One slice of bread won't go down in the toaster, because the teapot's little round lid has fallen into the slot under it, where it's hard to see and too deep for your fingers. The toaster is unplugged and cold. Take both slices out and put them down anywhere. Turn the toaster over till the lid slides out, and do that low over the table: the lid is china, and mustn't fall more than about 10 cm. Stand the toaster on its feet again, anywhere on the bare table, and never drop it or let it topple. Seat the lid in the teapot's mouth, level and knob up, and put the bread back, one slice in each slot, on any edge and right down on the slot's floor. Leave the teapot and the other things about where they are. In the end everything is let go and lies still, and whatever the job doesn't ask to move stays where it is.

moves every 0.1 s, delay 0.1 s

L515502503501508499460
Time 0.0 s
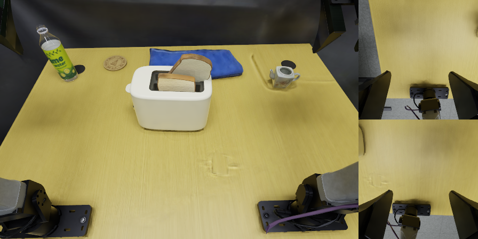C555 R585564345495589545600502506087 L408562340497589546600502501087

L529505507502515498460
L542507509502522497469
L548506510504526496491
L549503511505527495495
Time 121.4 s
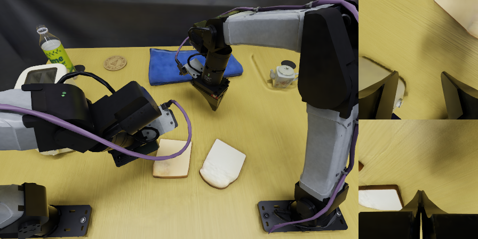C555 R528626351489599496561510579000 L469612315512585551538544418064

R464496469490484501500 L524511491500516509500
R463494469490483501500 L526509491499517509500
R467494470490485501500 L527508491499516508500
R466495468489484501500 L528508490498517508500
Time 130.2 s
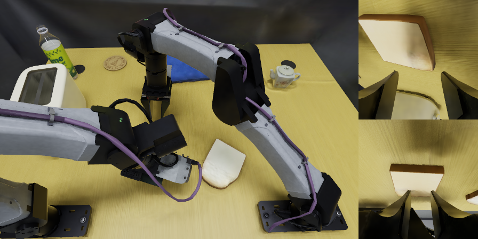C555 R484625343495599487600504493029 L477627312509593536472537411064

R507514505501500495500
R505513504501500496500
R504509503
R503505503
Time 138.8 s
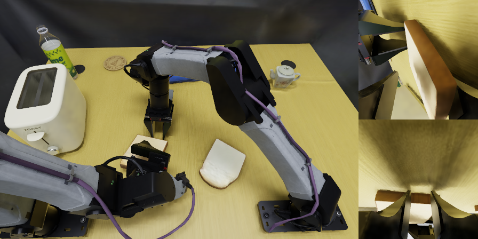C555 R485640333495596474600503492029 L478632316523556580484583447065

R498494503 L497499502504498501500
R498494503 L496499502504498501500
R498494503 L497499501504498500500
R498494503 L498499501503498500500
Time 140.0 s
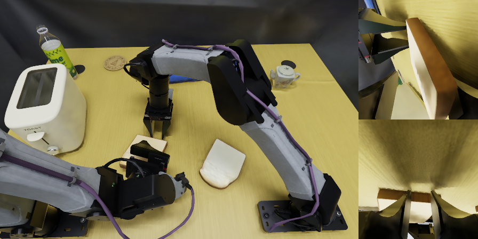C555 R484639334493597475600505492029 L477632316521553582483585450065

R501497501
R501497501
R501498501
hold
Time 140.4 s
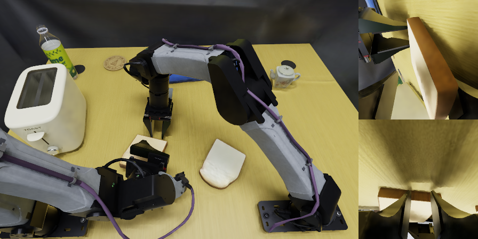C555 R484639334493597475600505492029 L477632316521552582484585450065

hold
L499500495500502500500
L498500490500503500500
L496499486500504500500
L496498485499505499500
L495498485498505499500
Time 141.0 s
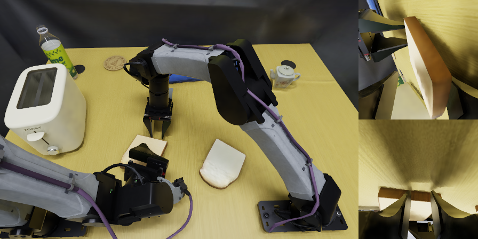C555 R484639334493597475600505492029 L477632313525551582482586452065

L494497486498504500500
L495494491498503501494
L496491496499503501494
L496488500499502502488
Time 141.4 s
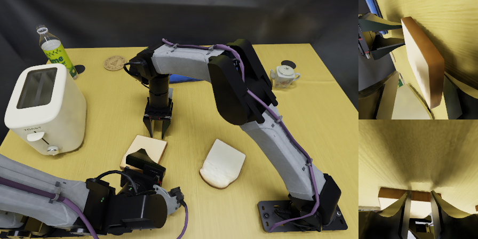C555 R484639334493597476600505492030 L477631310529551581481586452062

L496488501499503503488
L497487502499504504488
L498487502499505504488
L499490502499505505488
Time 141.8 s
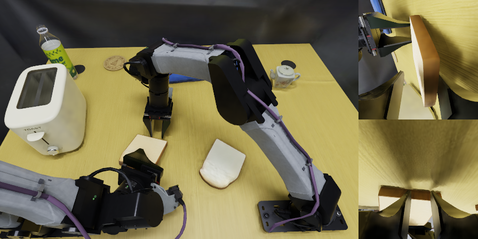C555 R484638334493597475600505492030 L477627310531550581483587453045

L498493501498505505488
R502492506500499501500 L498498501498504505488
R504483514501499502500 L498499501497503505488
R512473515502499504500 L498501501497502504488
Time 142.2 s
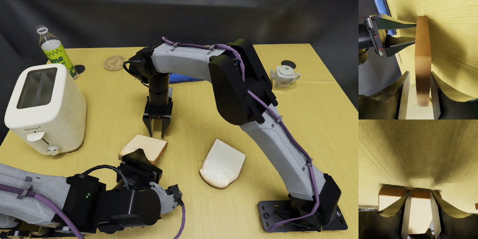C555 R484637334492597476599506491030 L477624310533549580481587454028

R523470512502499504500 L498501500497502504488
R524477505 L499501500497502503488
R527471502501498503500 L500487502497502503491
R530469500502497504500 L500473504497502503494
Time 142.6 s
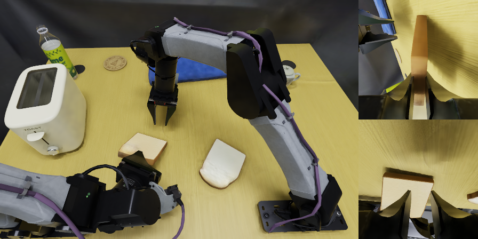C555 R488626340487597480599511490030 L476624310532550580480587454013

R525480497500497502500 L502468505497502502500
R516490498499497502500 L505470504498502502500
R507503498499497501500 L503480502498503504500
R504510495497497500500 L501486502497503505500
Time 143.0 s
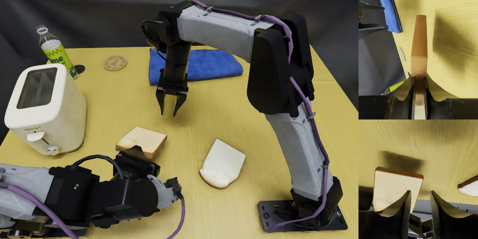C555 R494617341484597483598514490030 L476617311532550581481587454010

R503510495497497500500 L502486502497503503500
R501508497498497500500 L504483502497502501500
R501508497498497500500 L506483501497502500500
R501508497498497500500 L506483501498502500500
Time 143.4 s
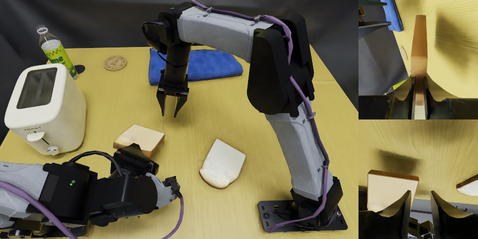C555 R494618340485597483599514490030 L476614312531551580478586454010

R501508497498497500500 L505486501498502500500
R501508497498497500500 L504489501498502500500
R501508497 L504490501498502500500
R501508497 L505490501498502500500
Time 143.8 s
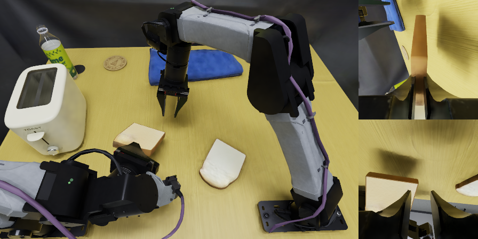C555 R494618340485597482599514492030 L476613312531551580478586454010

R500507497 L505490501498502499500
R500506498 L505489501498502499500
R500506498 L505489501498502499500
R500506498 L505490501498502499500
R499506498 L505490501497502499500
R499506498 L505490501497502499500
R499506499 L506490501497502499500
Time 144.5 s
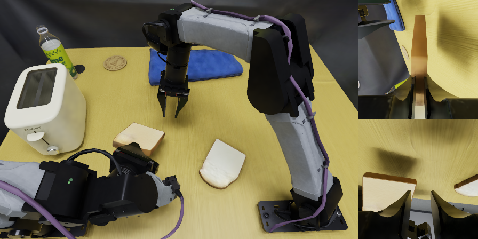C555 R495618340485597482599514493030 L475613312531551580477586454010

R500506499 L506490501498502499500
R499506499 L506490501498502499500
R499506499 L506490501498502499500
R499506499 L506490501498502499500
R499506499 L506490501498502499500
R499506499 L506490501498502499500
R499506499 L505492501498502498500
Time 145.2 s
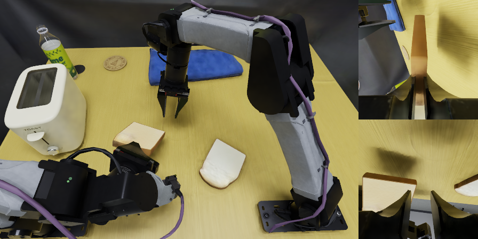C555 R495618340485597482599514493030 L476612312531552580477585453010

R500506499 L503495500
R500505500
R499505501
R499504501
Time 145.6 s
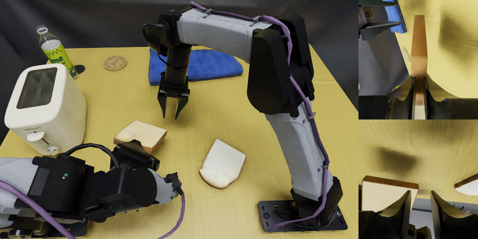C555 R495618339485597480599514493030 L477611312533552579477585453010

R499504501
R499504501
R499503502
R498503502
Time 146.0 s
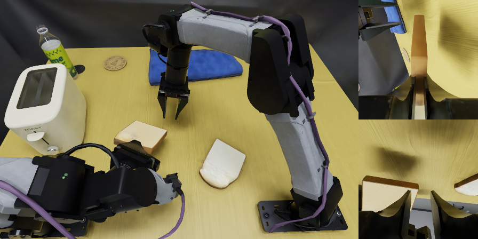C555 R495619339485597480599513493030 L477611312533553578477585453010

R498503502
R498503502
R499503502 L484483507498493496495
R499503502 L469466513495486492495
R498503502 L457453518494481488495
R498503502 L451452517492480487507
R498503502 L447461515490480491500
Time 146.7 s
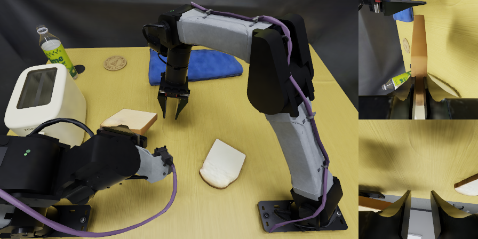C555 R495619339485597480599513493030 L469597317529550581496586448009

R499503502 L447465514489481492500
R499503502 L450465513488481492500
R499503502 L452465511488482491500
R498503502 L455464511488483489500
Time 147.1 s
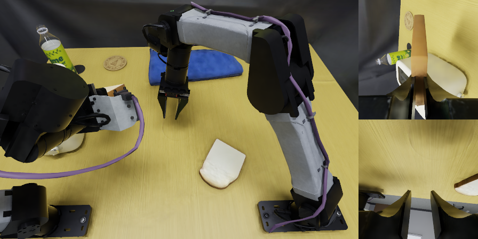C555 R495619339485597480599513493030 L451580325515553583521581445010

R498503502 L458464511488484488500
R499503502 L463468511488486488500
R499503502 L469472511488487487500
R498502502 L477483512486489487500
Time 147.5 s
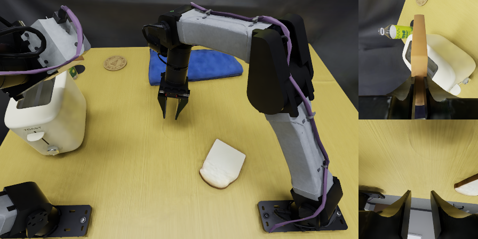C555 R495619339485597480599513493030 L433562329502555583548572451010

R498502502 L481491512486489487500
R499502502 L485496511487489485500
R499502502 L486498511488488484500
R499502502 L488500511489486482500
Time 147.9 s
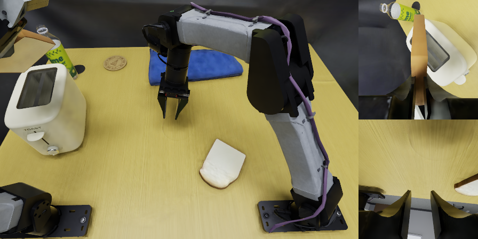C555 R495619339485597480599513493030 L421555333493564577565561455010

R499502502 L489502511490485481500
R499502502 L490507511490484481500
R499502502 L490509510491483481500
R499502502 L491509509492482480500
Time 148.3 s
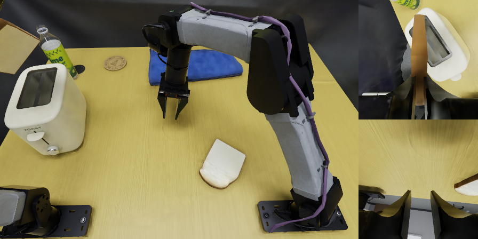C555 R495619339485597480599513493030 L413554337488573568582545466010

R499502502 L491510510492481480500
R499502502 L491513511491480480500
R499502501 L492516511491480480500
L493518510491480480500
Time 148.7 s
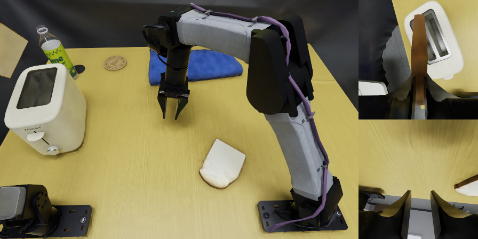C555 R495619339485597480599513493030 L407555339486579560594530483010

L493518509492479480500
L494518509493480481500
L496517509493482483500
L499516508494485484500
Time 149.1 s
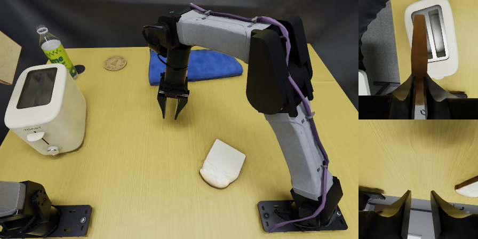C555 R494619339485597481599514493030 L402559340486585551599516502010

L503513508496490488500
L503512506496492489500
L502512507496492489500
L500513508496491489500
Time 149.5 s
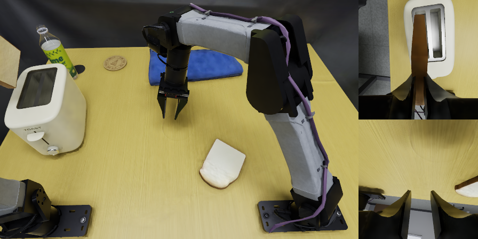C555 R495619339485597481599514493030 L400560341487587548599508511010

L499514509495490488500
L501513508495491489500
L503511507497494491500
L505510505497497493500
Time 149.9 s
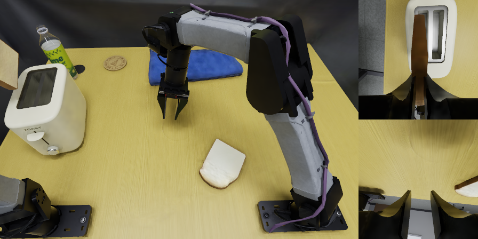C555 R495620339485597480599514493030 L398562342488589544598503520010

L506509504498498494500
L506509504498499495500
L505508505498499495500
L505508505498499495500
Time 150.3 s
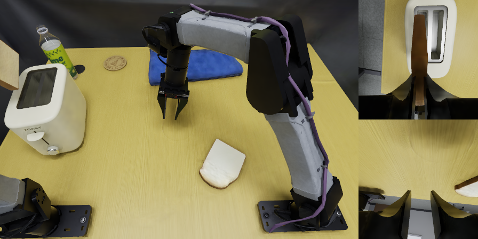C555 R495620339485597480599514493030 L399562342489589544598502521010

L505508505498499495500
L505508505498499495500
L505508505498499495500
L505508505498499495500
L504508504498499496500
L503506503498500497500
L502504501
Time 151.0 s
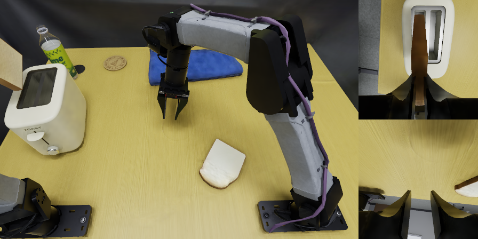C555 R495620339485597480599514493030 L399563343491590543598500522010

L502503501
L501503501
L501503501
L501502500
L501502500
L501502500
L501502500
L501502500
L501502500
L501502501
L501502500
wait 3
L499510503497500501500
L498519507494500503500
L497527508491500503500
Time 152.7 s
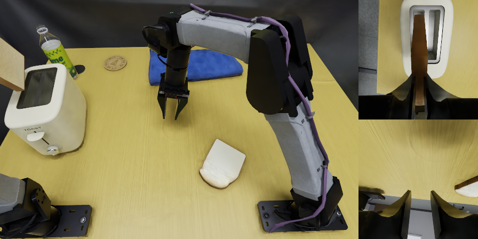C555 R495620339485597480599514493030 L400564343492590542598499522010

L496530510490500503500
L494527508490500503500
L493524506490499503500
L493523506490500503500
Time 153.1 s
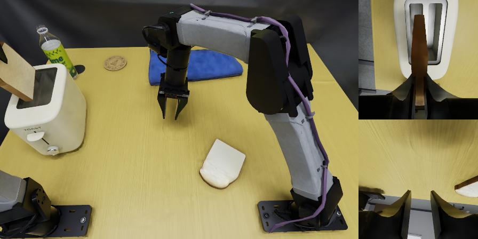C555 R495620339485597480599514493030 L401573344495595531598498521010

L494524506490500502500
L495525505490500502500
L496525504490500502500
L495526505491500503500
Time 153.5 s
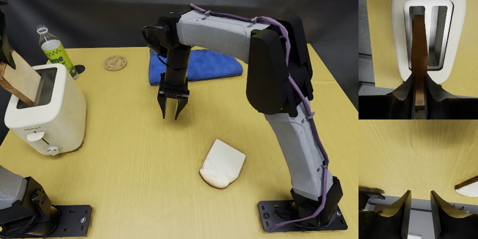C555 R495620339485597480599514493030 L400579347497597523598498521010

L494527508493500504500
L494529507494500504500
L494529506495500504500
L495529505496500504500
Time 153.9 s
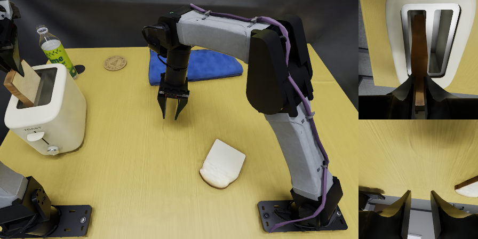C555 R495620339485597480599514493030 L400588348498599515598498521010

L495529505496501504500
L495521505497501504500
L495513505498501504500
L495507504499501505500
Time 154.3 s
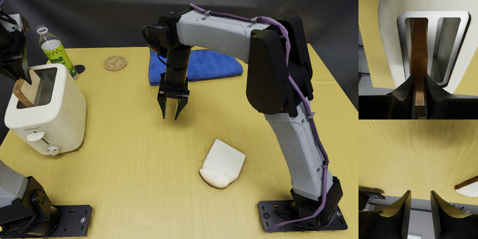C555 R495620339485597480599514493030 L399594349499599512598498521010

L495505501499501505500
L496505501499501504519
L496505500498501504519
L496505500498501504513
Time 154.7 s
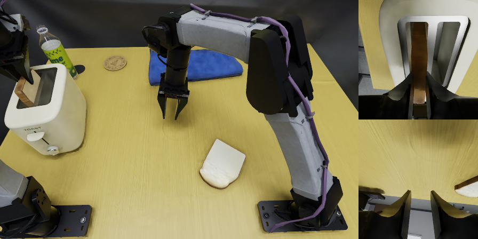C555 R495620339485597480599514493030 L399594349499599513598499521021

L496505499498501504500
L496505499498501504500
L496505499498501504500
L496493498505500505500
L497481497513500505500
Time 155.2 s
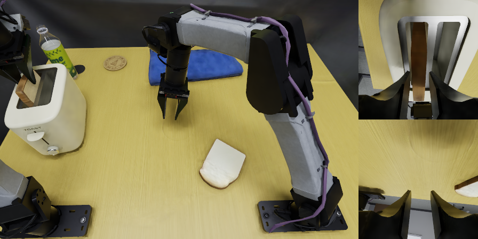C555 R495620339485597480599514493030 L399594349498599513598499521028

L499471492520500505500
L500461489526500506500
L501463485528500506500
L501470485527500504500
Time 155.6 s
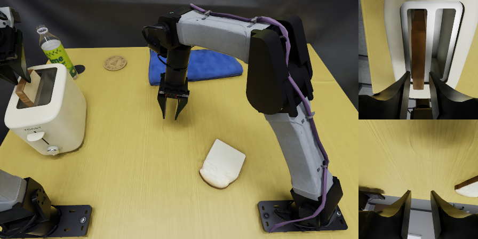C555 R495620339485597480599514493030 L400586344493595531598500521028

R514502497499505499510 L509481489520506504537
R528505494499509498510 L518487496514512504537
R538504493499512498506 L524491500509517505522
R538496500503514500500 L529496499506520506500
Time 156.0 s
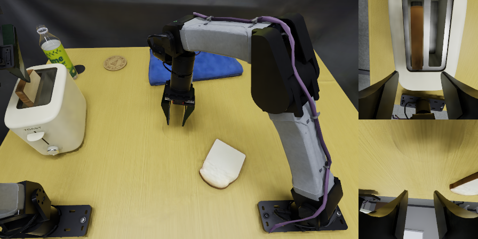C555 R503625334490596474599507488039 L404583339492590543599501516064

R536495503505515502500 L529497496506520506500
R535497502505514501500 L527497494506519507500
R536501501504515499500 L526499494506518508500
R537503501504515499500 L525501494506518508500
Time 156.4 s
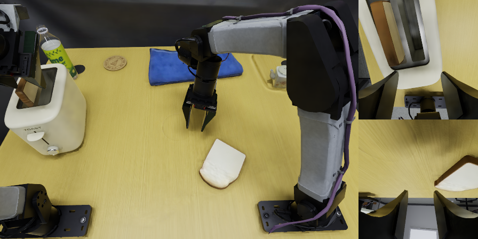C555 R516625332487596476596506474039 L416584336499589545600503495064

R537503500504514498500 L523503494506517508500
R539503500504514498500 L521504494506516509500
R539503501504514497500 L521504495507516509500
R541504500504514496500 L521504496507516509500
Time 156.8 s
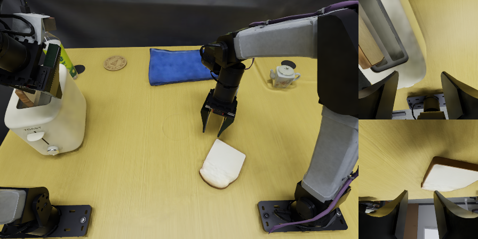C555 R528627329486596476592504462039 L424587333503589545597507479064

R542504500503514495500 L521504497507516509500
R543505499503513495500 L522504497508516509500
R543505498503513495500 L521505497508515508500
R530503500503508496500 L524506496508517509500
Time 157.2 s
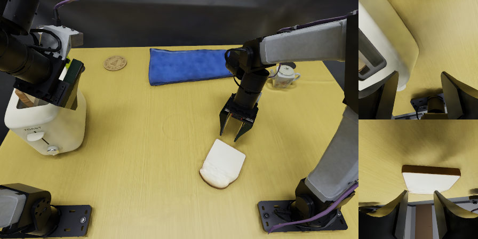C555 R541629327485596477586501448039 L434590329507589544591513460064

R517500503504504496500 L528507495508519509500
R506499506505500497500 L521504499508514507500
R504498504504499497500 L522505499508514507500
R504498503503499497500 L525505498509516507500
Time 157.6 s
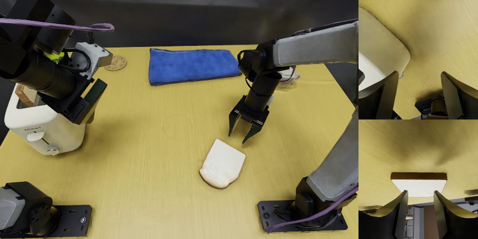C555 R546630327485596478582500443039 L444594325510590543580518443064

R504497502503499497500 L522504499508514506500
R504497502503499498500 L524506499507515506500
R504497502503499498500 L526507499507516507500
R504497502503499498500 L523507500507514506500
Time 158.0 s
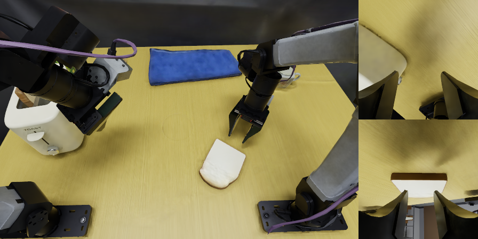C555 R546630327485596478582500443039 L452597322513589543568524431064

R504497502503499498500 L525510499506515506500
R504497502503499498500 L528510499507516507500
R504498502502499498500 L524508500507514506500
R503499501 L527509499506516506500
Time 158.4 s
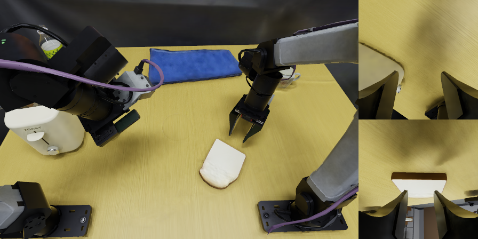C555 R546629328485597480582501443039 L462601318515590541553528420064

R502501500 L529509499507517506500
L525507500507515505500
L529509498506517505500
L531509498507518505500
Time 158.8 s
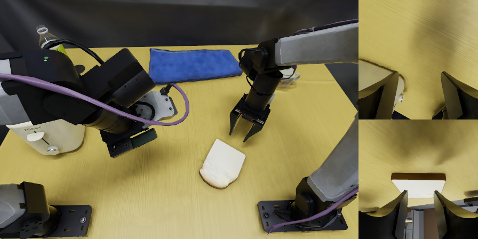C555 R546629328486597481582500443039 L470605315517591539536531412064

L527507499506515505500
L531507499506517504500
L535505499507518504500
L532501500507516502500
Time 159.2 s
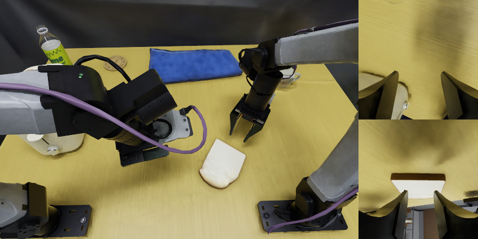C555 R547629328486597481582500443039 L479611311517592535516532407064

L537501500507518502500
L540500500507519501500
L537498501507516500500
L539500499506518501500
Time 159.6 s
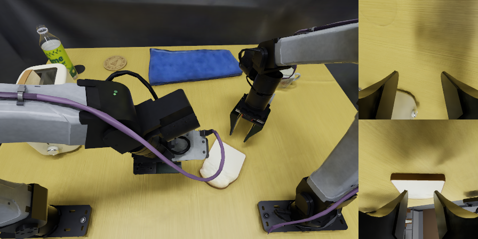C555 R547630328487597481583500444039 L486615308518593533500533406064

L541501497506520502500
L537499499506517501500
L539502496505519501500
L540503495505521502500
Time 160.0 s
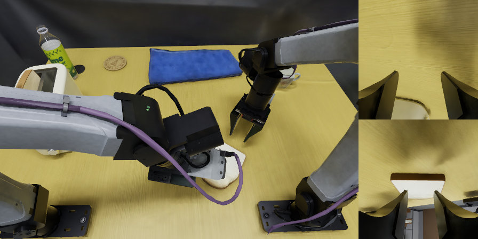C555 R547630328487597481583500444039 L496618305518593531482534408064

L537501496504518501500
L540504493503520502500
L542505492503521503500
L537503493503518501500
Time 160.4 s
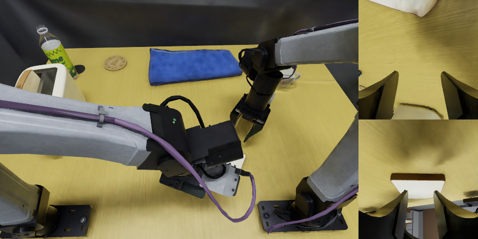C555 R547630328487597481583500444039 L506621303519594530463535414064

L535505491502519502500
L533504491501519502500
L536504491501518502500
L526502492501514502500
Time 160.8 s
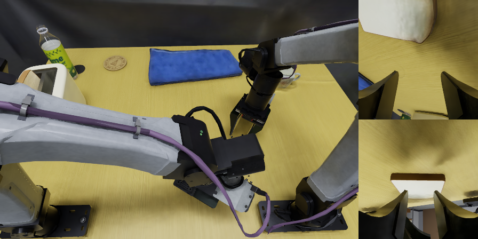C555 R547630328487597481583500444039 L516625300520594527448534421064

L521502493501513502500
L519501494500512502500
L519501494500511502500
L517502493500511502500
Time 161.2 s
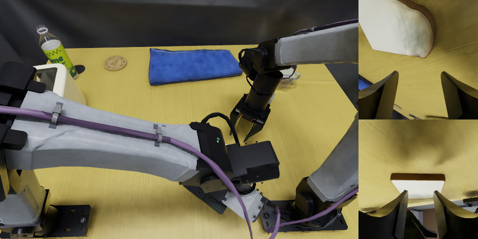C555 R547630328487597481583500444039 L520626299521594526441533426064

L513502493500510502500
L512502494500509502500
L512501494500508502500
L513501494500508502500
